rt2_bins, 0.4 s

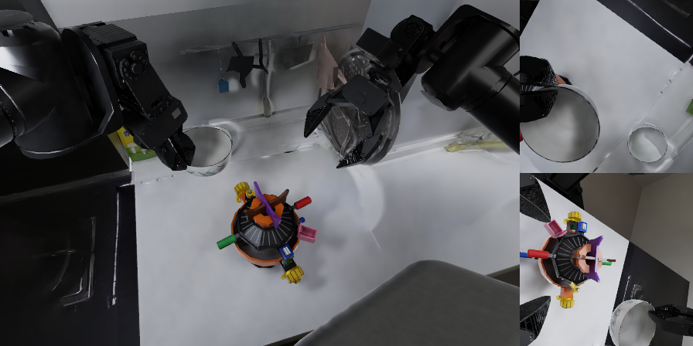R 457 -126 306, -24 68 -69, 94 34 0, 92. L 496 134 319, 7 -13 -99, 58 -80 15, 2. Camera 143 81 766, 54 -15 -83, -26 -97 0

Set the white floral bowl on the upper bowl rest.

0 128 128 128 127 128 128 0 117 118 139 128 127 121 255
